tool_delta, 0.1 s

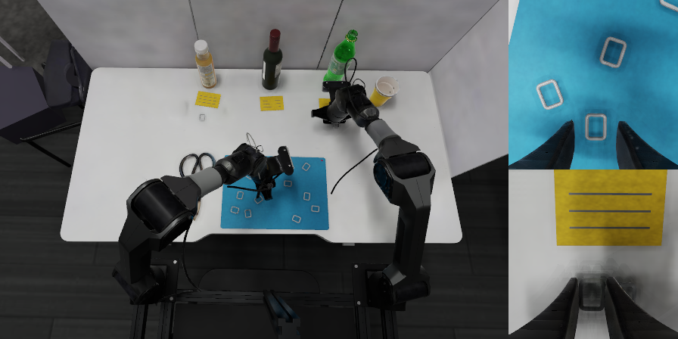R 261 890 460, 1 97 24, 100 -1 -1, 19. L 51 868 243, 24 97 5, 24 -1 -97, 30. Camera 912, 1 95 30, 100 -1 0

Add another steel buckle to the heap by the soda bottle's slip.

R500501498500500501487 L500500500500500500501
